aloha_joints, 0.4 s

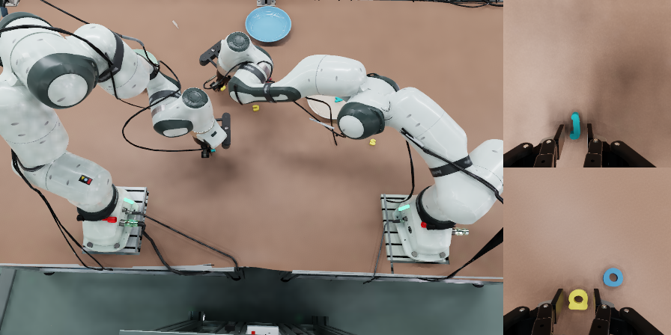R joints 47 74 15 -45 -22 137 16, 514 180 18, 22 25 -94, 73 -68 -1, 41. L joints -19 13 -28 -155 29 165 11, 229 214 16, 0 0 -100, -100 -6 0, 31. Camera -295 28 1174, 37 2 -93, 2 -100 -1
[-0.336, 0.235, -0.484, -2.711, 0.499, 2.877, 0.193, 0.35, 0.826, 1.294, 0.259, -0.779, -0.388, 2.390, 0.272, 0.46]

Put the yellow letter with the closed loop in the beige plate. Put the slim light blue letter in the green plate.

[-0.336, 0.236, -0.483, -2.710, 0.501, 2.878, 0.193, 0.32, 0.826, 1.294, 0.259, -0.776, -0.387, 2.390, 0.271, 0.42]
